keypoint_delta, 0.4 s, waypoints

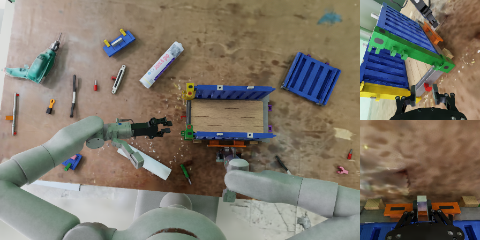R 177 1098 8, 3 96 27, -100 3 1, 16. L -48 1043 97, 94 33 12, -21 79 -58, 31. Camera 1150, 0 99 12, 100 0 0

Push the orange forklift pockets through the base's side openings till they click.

R500501503482501498514500498 L500500500499504497501496502
